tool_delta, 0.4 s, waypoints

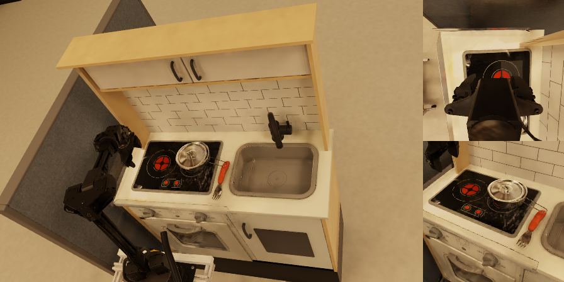R -521 809 658, -19 95 23, 27 -17 95, 56. Camera 931, -26 75 61, 95 32 0

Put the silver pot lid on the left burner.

R466512502502493519474
